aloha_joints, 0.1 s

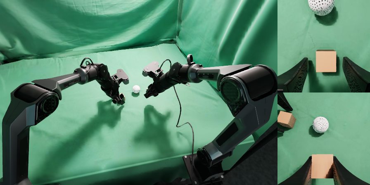R joints 11 90 -45 37 23 -55, 336 -179 78, 44 32 -84, 55 -83 -2, 29. L joints -39 128 -97 -11 47 40, 369 -32 22, 11 -36 -93, -94 -33 2, 58. Camera -160 -19 664, 64 -13 -76, -21 -98 0
[-0.688, 2.241, -1.686, -0.192, 0.819, 0.693, 0.58, 0.200, 1.572, -0.784, 0.652, 0.401, -0.964, 0.29]

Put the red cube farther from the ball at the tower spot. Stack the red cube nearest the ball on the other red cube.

[-0.692, 2.250, -1.697, -0.192, 0.815, 0.700, 0.58, 0.200, 1.572, -0.784, 0.652, 0.401, -0.964, 0.18]
